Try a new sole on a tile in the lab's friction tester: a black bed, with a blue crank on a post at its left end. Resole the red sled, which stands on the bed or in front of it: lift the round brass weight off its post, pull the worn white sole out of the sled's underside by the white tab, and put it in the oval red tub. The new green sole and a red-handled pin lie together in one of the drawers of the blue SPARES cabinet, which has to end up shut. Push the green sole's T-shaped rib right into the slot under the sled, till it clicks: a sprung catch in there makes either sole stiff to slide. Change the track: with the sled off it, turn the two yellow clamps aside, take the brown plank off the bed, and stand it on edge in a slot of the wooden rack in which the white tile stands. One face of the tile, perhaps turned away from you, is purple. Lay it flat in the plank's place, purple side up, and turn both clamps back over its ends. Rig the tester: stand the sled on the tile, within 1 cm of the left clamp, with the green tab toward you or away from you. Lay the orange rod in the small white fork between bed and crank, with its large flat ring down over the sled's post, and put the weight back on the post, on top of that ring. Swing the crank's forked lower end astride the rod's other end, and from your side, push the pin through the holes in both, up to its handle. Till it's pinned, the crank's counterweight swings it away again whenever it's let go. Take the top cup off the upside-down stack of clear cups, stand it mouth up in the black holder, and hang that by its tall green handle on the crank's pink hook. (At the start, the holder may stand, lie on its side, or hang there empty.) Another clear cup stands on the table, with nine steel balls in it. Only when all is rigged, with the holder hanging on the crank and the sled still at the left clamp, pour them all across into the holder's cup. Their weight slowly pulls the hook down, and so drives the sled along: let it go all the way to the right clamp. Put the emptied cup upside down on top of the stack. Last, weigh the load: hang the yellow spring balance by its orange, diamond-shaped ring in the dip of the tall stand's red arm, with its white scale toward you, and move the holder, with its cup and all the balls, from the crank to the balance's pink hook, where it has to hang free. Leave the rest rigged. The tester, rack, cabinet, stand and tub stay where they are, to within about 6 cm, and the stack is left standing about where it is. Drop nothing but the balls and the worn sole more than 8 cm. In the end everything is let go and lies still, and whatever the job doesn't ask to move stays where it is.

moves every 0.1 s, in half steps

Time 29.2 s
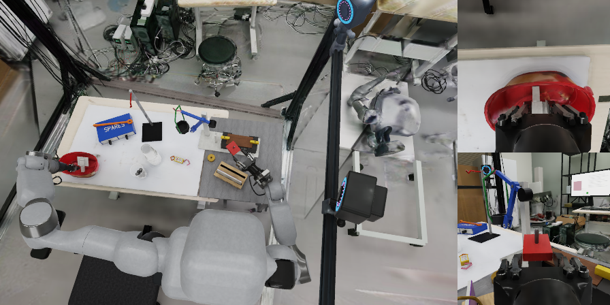C569 R513788364437517576577502564052e577779218 L300802343497597526401494511026e356693260

L498500499
L499500498
hold
hold
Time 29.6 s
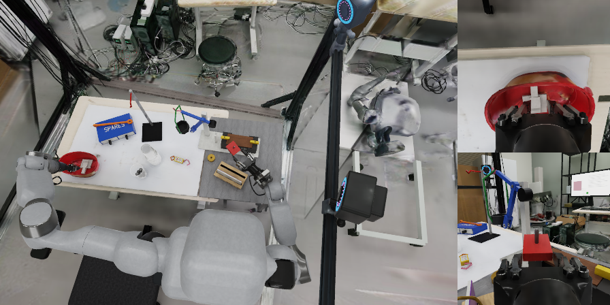C569 R513788364437517576577502564052e577779218 L299802343496597526401493511028e356693259

L501474504
L501446511
L528444556507488498500
L553462590509478496500
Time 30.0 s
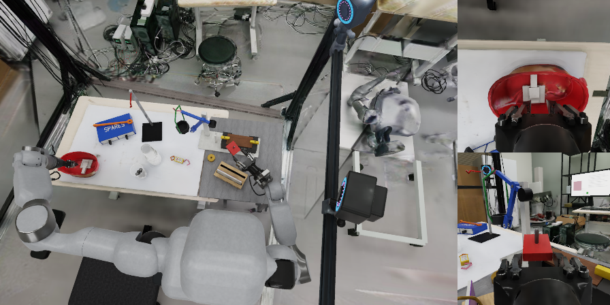C569 R513788364437517576577502564052e577779218 L302794349495596527400494503028e356693259

L574488606509476496500
L577504609509474498500
L579520602505472497500
L581520602505472495500
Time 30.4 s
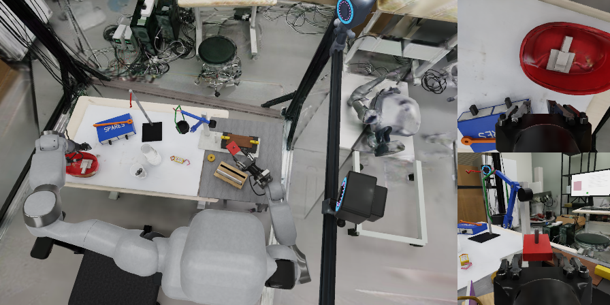C569 R513788364437517576577502564052e577779218 L316794371491594533402498481028e359690270

L576534599505476497500
L566550590505478497500
L546554565504482499500
L527548545502486501500
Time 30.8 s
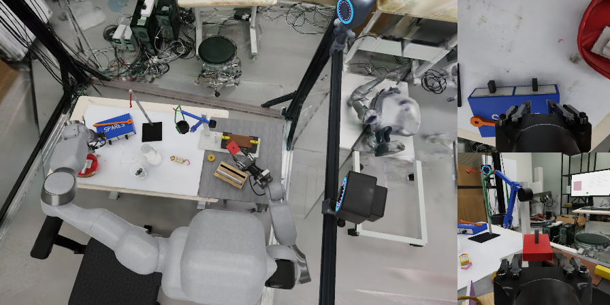C569 R513788364437517576577502564052e577779218 L329802388489593535406501466028e365691284

L509528519499494502500
L502510507
L496500501
hold
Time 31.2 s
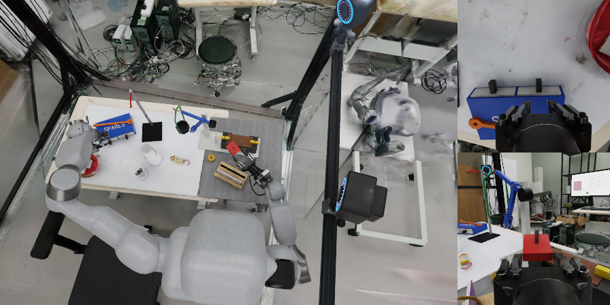C569 R513788364437517576577502564052e577779218 L330804389487593535406500465028e367691288

hold
Le512480516
Le527462535
L496498499e539454546
L492496498e544458548
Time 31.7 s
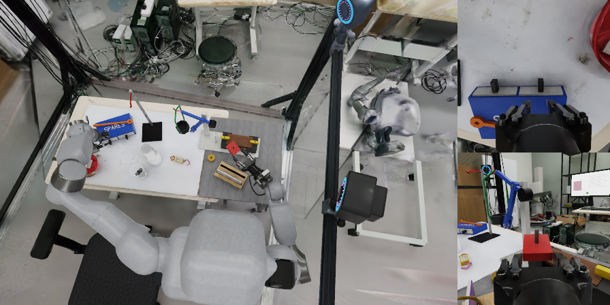C569 R513788364437517576577502564052e577779218 L330805390488593536406502465028e372686293

L491498495e538470540
L491500495
L494500498
hold
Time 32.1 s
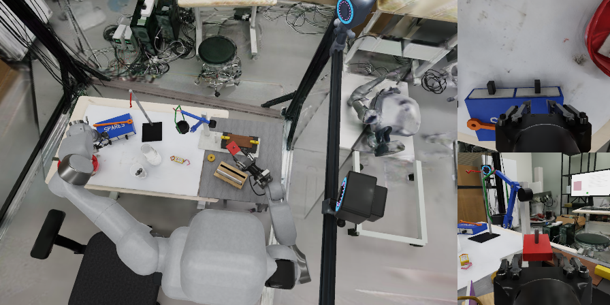C569 R513788364437517576577502564052e577779218 L329805388487593534406500465028e376683297

L501498504
L501498504
L501498504
hold
hold
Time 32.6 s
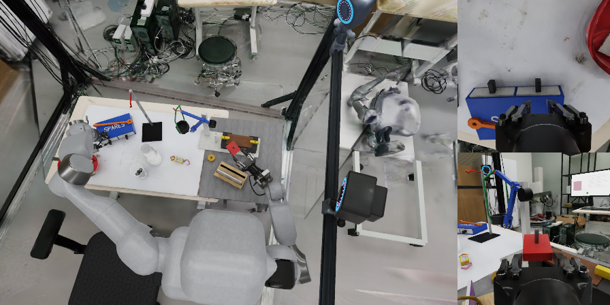C569 R513788364437517576577502564052e577779218 L329804389487593535406500465028e376683298

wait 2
L502524492493500496500
L504548487483500493500
L499556489487500496500
L494548498
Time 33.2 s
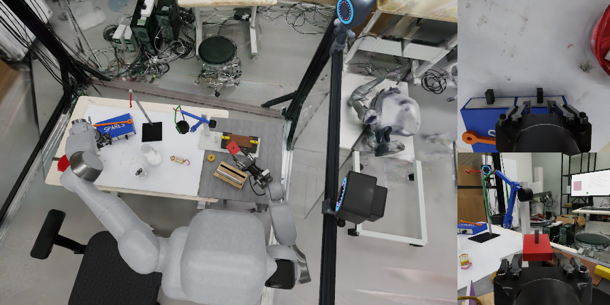C569 R513788364437517576577502564052e577779218 L330812388490595528406501465028e379690303

L495530496
L499512498e509508511
Le510500509
hold
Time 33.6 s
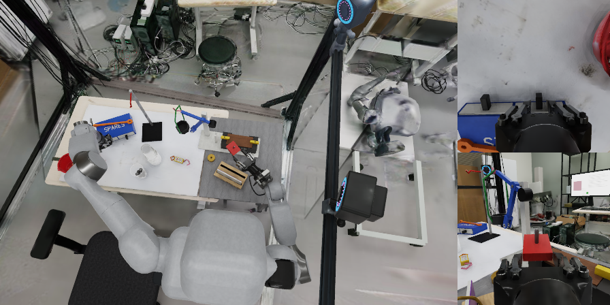C569 R513788364437517576577502564052e577779218 L330815387490596528406501465028e381692304

hold
L501496502
L501496502
hold
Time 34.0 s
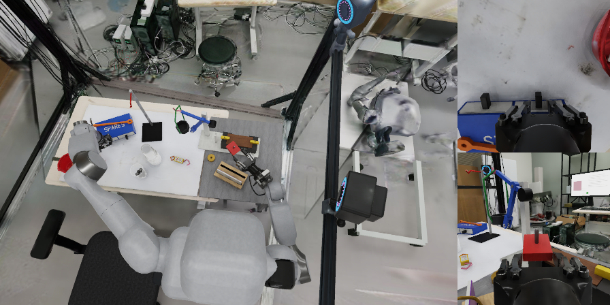C569 R513788364437517576577502564052e577779218 L330815387490596528406501465028e381692304

hold
hold
L500500500498500499472
L500500500498500499472
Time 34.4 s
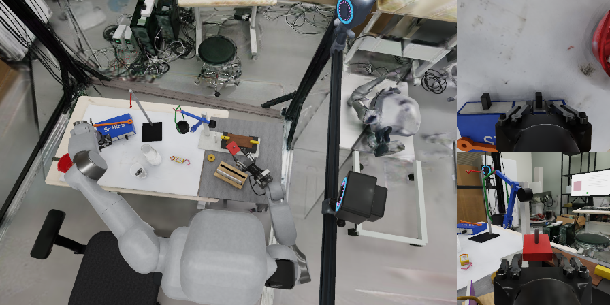C569 R513788364437517576577502564052e577779218 L330815387490596527406501465015e381692304

L499500502500500500482
L498502499500500500489
L500502500500500500489
L500502500500500500489
L506502481
L513502462
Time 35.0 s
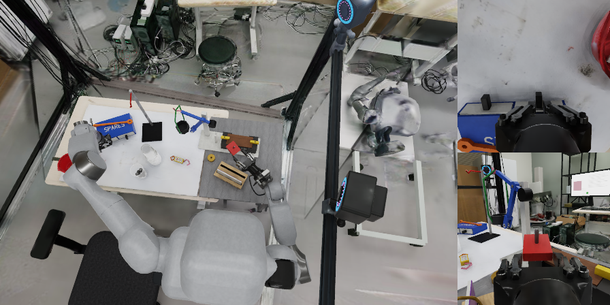C569 R513788364437517576577502564052e577779218 L330815386490596528406500465012e380690303

L521502448
L522502444
L523502442
L523502442
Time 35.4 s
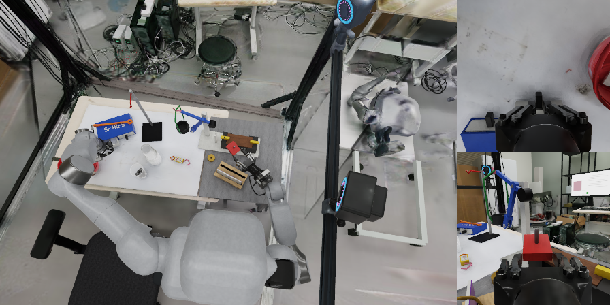C569 R513788364437517576577502564052e577779218 L334815376490596528406500465012e375682296

L523502442
L520502443
L519502447e463486440
L519502449e460494435
